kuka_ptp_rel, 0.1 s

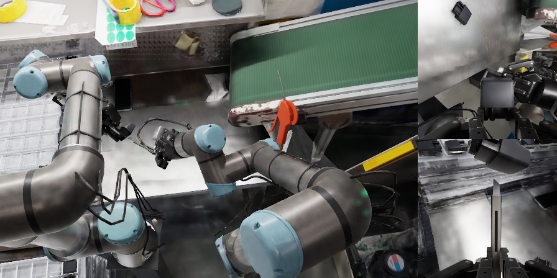R joints 116 -103 148 -170 -68 -222, 257 159 155, 30 57 -76, 94 -31 14, 13. L joints 102 -100 114 -68 -126 -147, 257 260 258, -35 -68 -64, 1 -69 73, 36. Camera -324 -17 1190, 52 1 -85, 1 -100 0

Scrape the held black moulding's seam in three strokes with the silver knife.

R: PTP_REL {A1 -0.43, A2 -1.10, A3 0.00, A4 1.24, A5 0.24, A6 -0.39}
R: GRIP(0.2)
L: PTP_REL {A1 0.02, A2 0.07, A3 -0.03, A4 0.10, A5 -0.02, A6 7.43}
L: GRIP(0.0)
